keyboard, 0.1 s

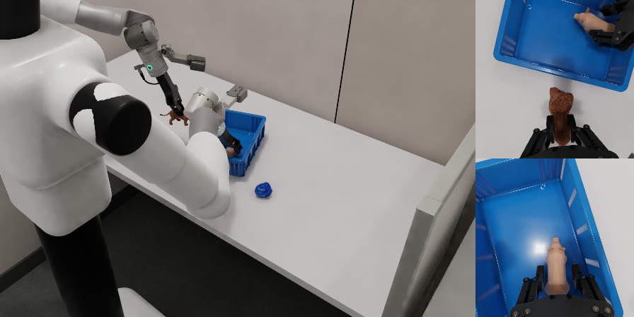R -21 851 1116, 27 85 45, 85 0 -52, 40. L -171 779 1205, 35 94 0, 1 -1 -100, 19. Camera 905, 0 62 78, 100 0 0

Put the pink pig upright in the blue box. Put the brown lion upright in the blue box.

R> d6 r15 s16 i1 q3 z9 L> d18 f2 w4 q3 x19
